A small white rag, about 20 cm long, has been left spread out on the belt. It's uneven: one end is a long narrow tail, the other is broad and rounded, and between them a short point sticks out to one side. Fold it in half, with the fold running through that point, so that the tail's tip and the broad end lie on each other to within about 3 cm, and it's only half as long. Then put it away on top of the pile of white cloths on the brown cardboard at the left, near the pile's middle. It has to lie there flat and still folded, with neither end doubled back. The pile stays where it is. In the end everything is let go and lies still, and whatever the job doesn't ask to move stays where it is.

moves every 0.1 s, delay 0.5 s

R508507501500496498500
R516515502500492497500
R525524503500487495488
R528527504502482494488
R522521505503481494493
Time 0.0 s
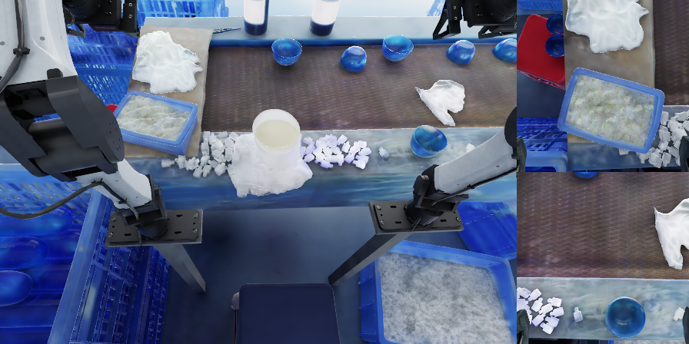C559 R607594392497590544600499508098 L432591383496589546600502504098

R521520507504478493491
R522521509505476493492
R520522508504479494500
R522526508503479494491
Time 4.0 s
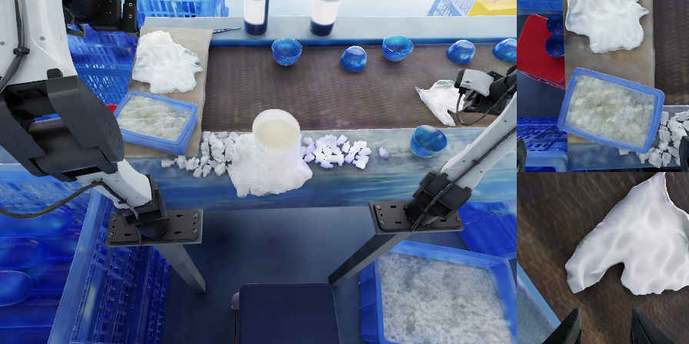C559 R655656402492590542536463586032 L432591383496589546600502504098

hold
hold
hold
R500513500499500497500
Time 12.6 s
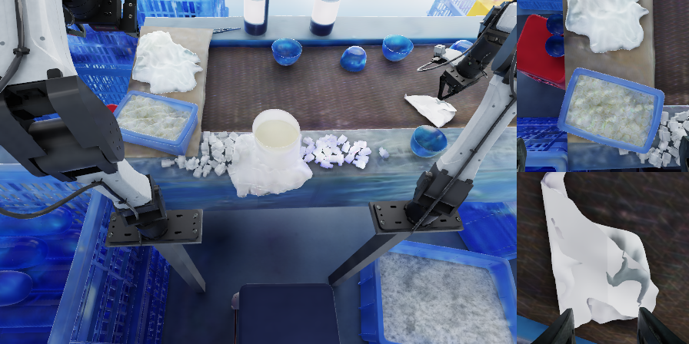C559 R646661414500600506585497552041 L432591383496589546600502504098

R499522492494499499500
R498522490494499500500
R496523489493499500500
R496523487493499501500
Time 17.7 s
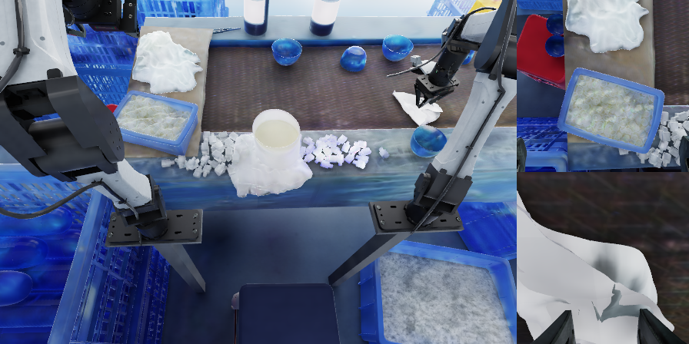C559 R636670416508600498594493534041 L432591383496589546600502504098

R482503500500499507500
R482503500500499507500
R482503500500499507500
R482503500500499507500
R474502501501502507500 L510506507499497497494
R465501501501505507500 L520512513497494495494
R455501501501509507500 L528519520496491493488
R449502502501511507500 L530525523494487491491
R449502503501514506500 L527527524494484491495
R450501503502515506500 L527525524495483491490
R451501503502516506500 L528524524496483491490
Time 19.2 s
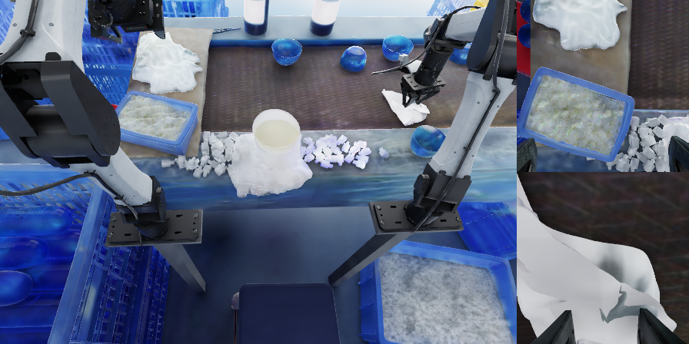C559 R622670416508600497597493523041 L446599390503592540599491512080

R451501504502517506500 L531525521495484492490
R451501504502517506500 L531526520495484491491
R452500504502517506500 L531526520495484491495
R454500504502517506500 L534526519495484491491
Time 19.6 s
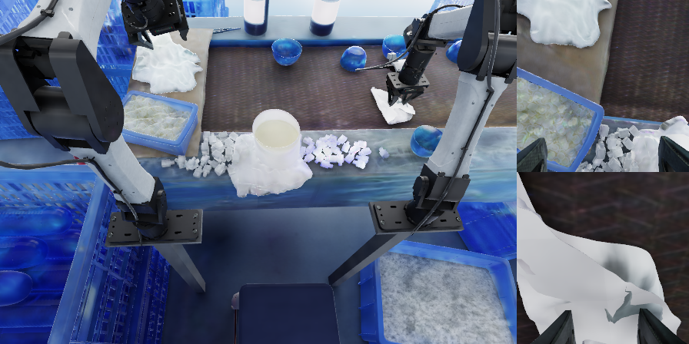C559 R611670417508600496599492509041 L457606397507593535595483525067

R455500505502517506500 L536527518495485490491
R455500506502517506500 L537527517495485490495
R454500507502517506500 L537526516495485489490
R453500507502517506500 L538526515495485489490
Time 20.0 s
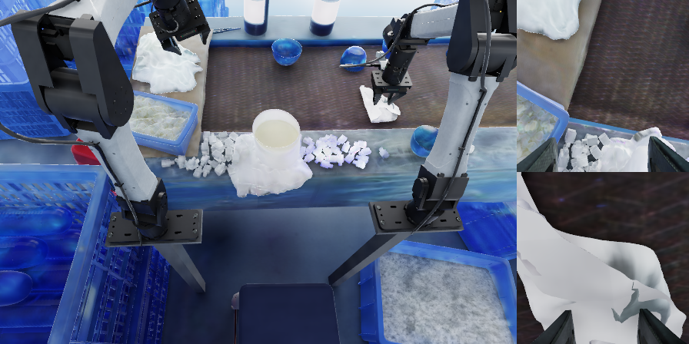C559 R599670417508600496600492495041 L467614403511594531590477538058

R453500508502517506500 L538527514495486489495
R453500507502517506500 L539527512494486489491
R453500507502517506500 L539528510494486490491
R453500507502517506500 L539529508494486490495
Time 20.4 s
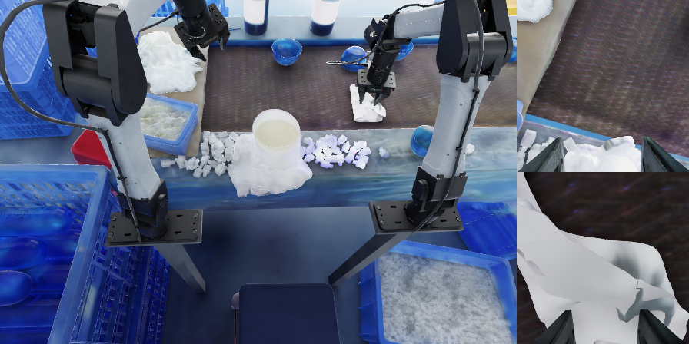C559 R589671417508600496598492481041 L478622407515595528582472550045

R449500507502519506500 L527520506496489492500
R444500508502520506500 L515512504497492495500
R452500507502517506500 L504508502498495498500
R453500506502517506500 L501508500498497499500
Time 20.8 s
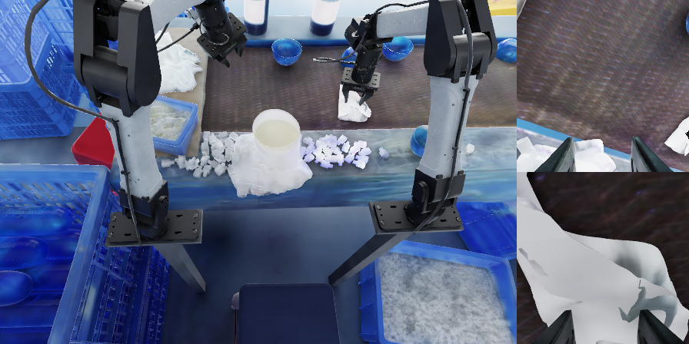C559 R578671417508600496594492468041 L490630411521594525573467561032

R456500506502517506500 L500508499497498500500
R456500506502516506500 L500508498497498501500
R464500506502512507500 L499508498497499501500
R468500505502510507500 L499507498
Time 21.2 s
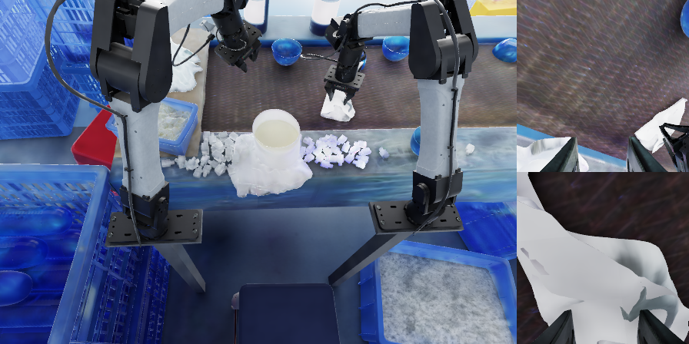C559 R565671418508600496588491454041 L497633412526593526566464566032

R470500506502510507500 L498504498
R469500506502509507500 L499502497
R469500506502507507500 L499502498
R471500506502506507500 L499502498
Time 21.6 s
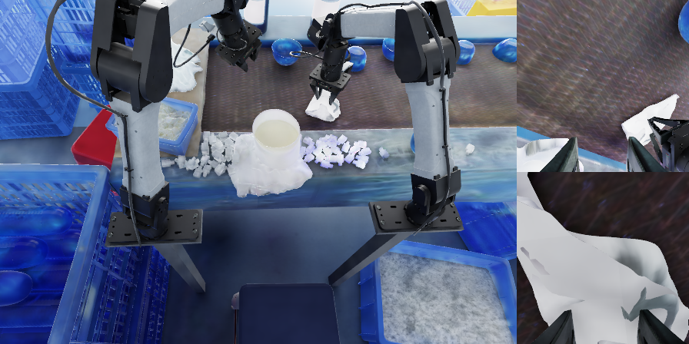C559 R556671418507600496581492442041 L497634412526593525564464568032

R472500506502506507500 L499501498
R473500506502505507500
R473500506502505507500
R474500506502504507500
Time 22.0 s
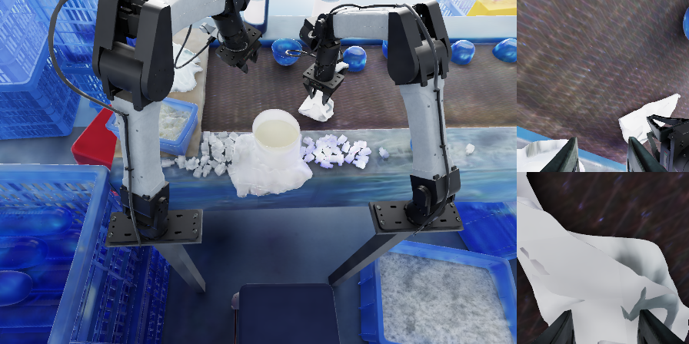C559 R553671418507600496576491436041 L497635412525594525564465568032

R477500506502503507500
R479500506502502507500
R481500506502501507500
R481500506502501507500
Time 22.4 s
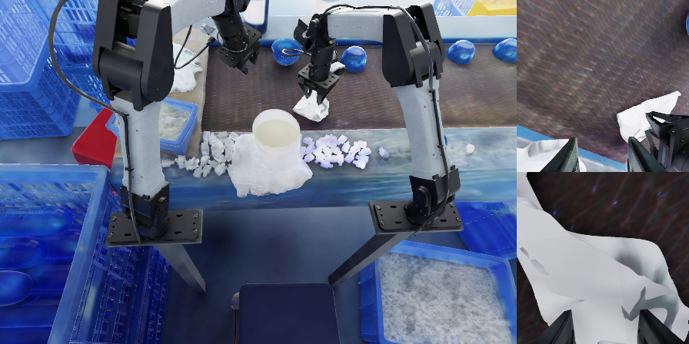C559 R550671418507600496573492433041 L497635412525594524564465568032

R481500506502500507500
R482500506502500507500
R484500505501500506500
R488500505502500505500
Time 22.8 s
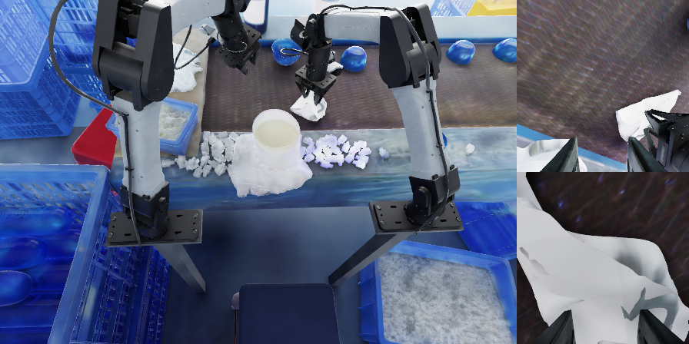C559 R548671418507600495572491431041 L497635412525594524564466568032

R490500505502500504500
R493500504502500503500
R495500504
R495501504
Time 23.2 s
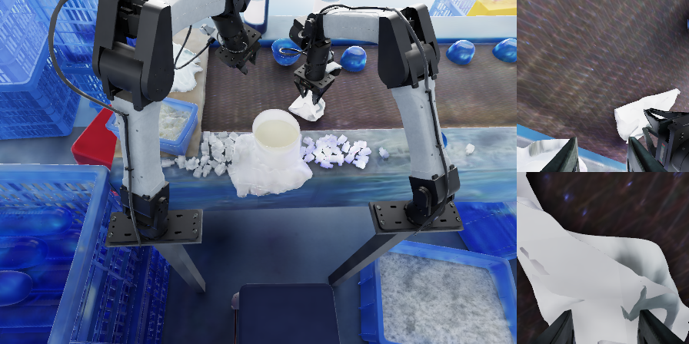C559 R546671418505600495572493431041 L497635412525594524564466568032

R496501504
R496500504
R497501504
R497500504
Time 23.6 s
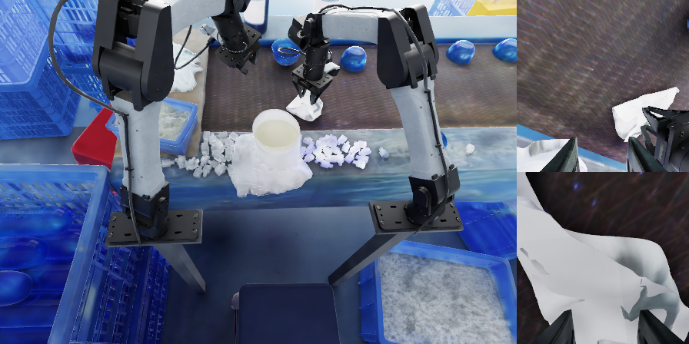C559 R545671418503600495572494431041 L497635412525594524564466568032

R497500504
R497500504
R498500504
R498500504
R498501504
R498500504
R498500504
R498500504
R498500504
R499500504
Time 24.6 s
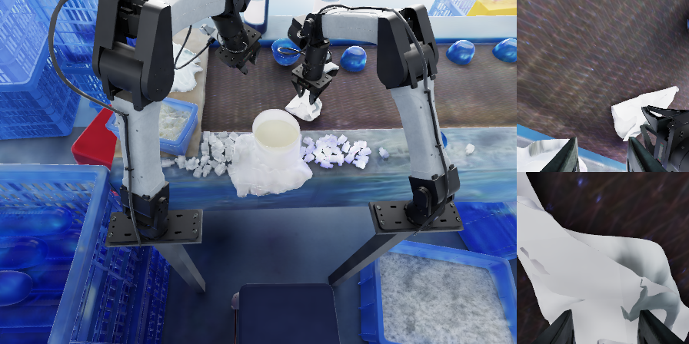C559 R544671419502600495572495431041 L497636412525594524564466568032

R499500504
R499500504
R500490502 L504502500
R501480499 L508504499
R510469498503499500500 L514508499500499500500
R519458497504498500500 L520512499500498500500
R526449497505498500500 L522514500
R538443496506497499500 L523519502501496500500
R547440497507497498500 L522522503501495501500
R556442496507497497500 L523522504501494501500
R548452497506497496500 L518517506502495501500
R548456494506496496500 L519516505502495501500
R551459491506496495500 L521517505502494501500
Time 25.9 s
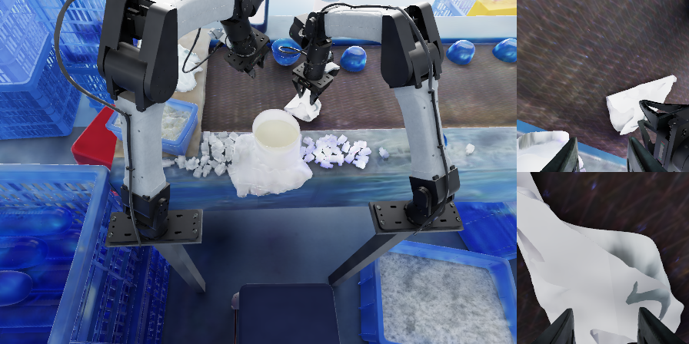C559 R545666417499600496573498432041 L504638409526594523565465568032

R557458489506496495500 L525520504502494502500
R549458495507497495500 L521518505502495502500
R549458496508496495500 L520515506503495501500
R551461492507495495500 L521511509504494500500
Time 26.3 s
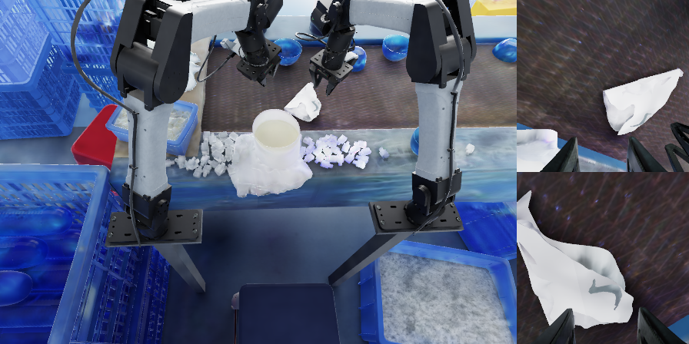C559 R556657417497600500574502433041 L511643408526594523563466569032

R557462487507495494500 L525511509504494500500
R550464491507496494500 L522510509504495500500
R550463491507496494500 L521509509504496500500
R551465489507495494500 L519507510504495500500
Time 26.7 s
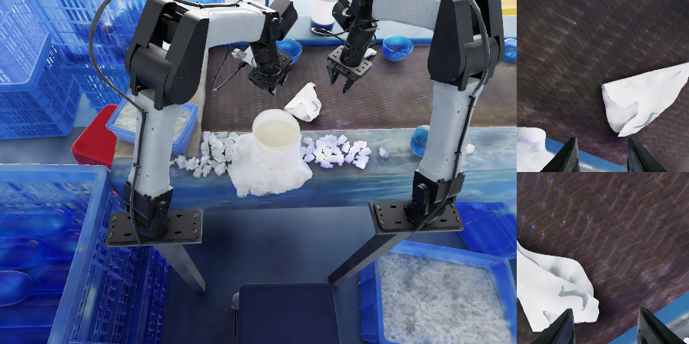C559 R566651415496600502575504434041 L518649406524595521563468571032

R555466485506495494500 L519506511504495499500
R550467487506497494500 L517506510504496499500
R544468488506496494500 L513504508503496500500
R538472486505496494500 L510502509503496500500
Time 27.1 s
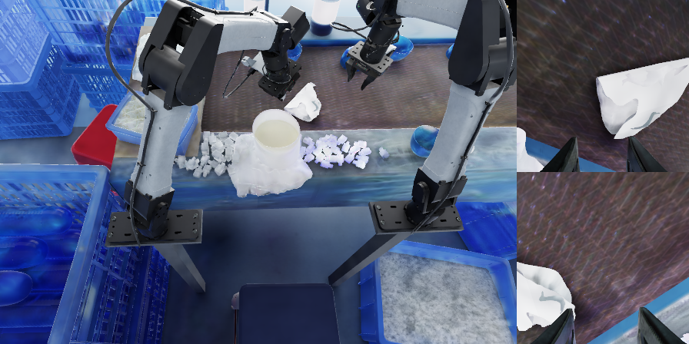C559 R577647413496600505577506436041 L524654405523595522561469572032

R535474484504496494500 L508500510504497500500
R534474485504497495500 L506501509503497500500
R531474487504498495500 L506501508503498501500
R527476487503498495500 L506502508503498501500
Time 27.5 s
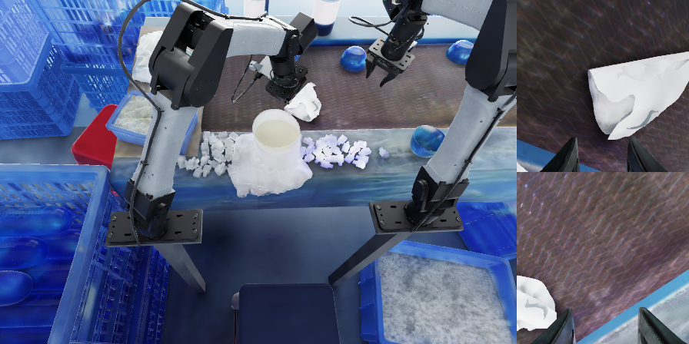C559 R589642412497600509578508438041 L528656405523595522560468573032

R524477486503498495500 L506502508503498501500
R523478485503498496500 L505502507503498501500
R523477484503499496500 L505501508503498500500
R523476485503499496500 L505501508503498500500
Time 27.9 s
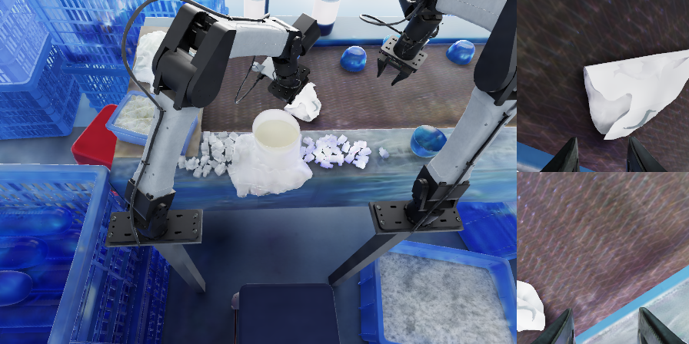C559 R595640411497599511579509440041 L529656406523595523559467574032

R520477486503499495500 L505501508503498500500
R517479486502499495500 L505501508503498500500
R515480487502500495500 L504501506503498500500
R515480487502500496500 L503499504
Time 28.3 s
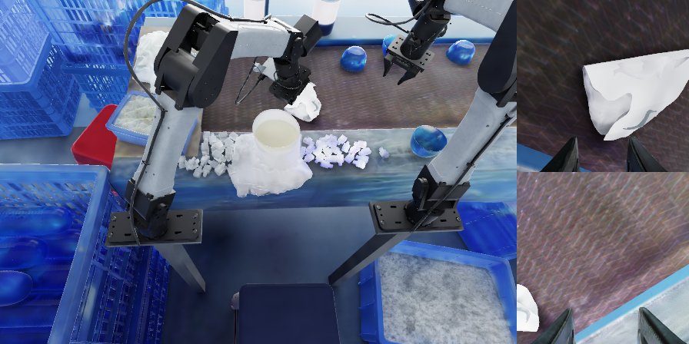C559 R598640411497599512580509441041 L529657406523595523559468574032

R515480487501500496500 L501499503
R515480487501500496500 L500499502
R513482488502501496500
R509485492502500496500
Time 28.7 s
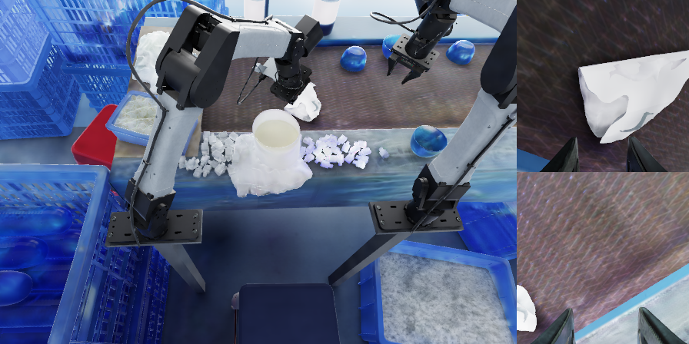C559 R599639411497599513581510442041 L530657407522594525558466574032

R505492496501500497500
R503499498
R502502501
R501502502
